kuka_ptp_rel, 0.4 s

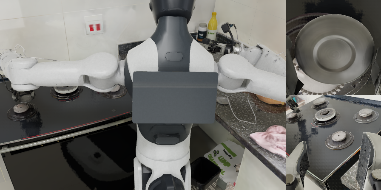R joints -152 -24 161 -132 13 -44 16, 310 -202 316, 42 91 7, 90 -40 -19, 48. L joints 149 -3 -141 -65 -2 -24 -59, 327 692 31, 27 1 -96, 8 -100 2, 70. Camera -937 144 856, 83 -4 -55, -5 -100 0

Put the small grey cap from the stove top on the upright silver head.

R: GRIP(48.8)
L: PTP_REL {A1 -2.82, A2 -7.40, A3 -2.91, A4 -2.46, A5 8.09, A6 -7.12, A7 -2.96}
L: GRIP(29.1)
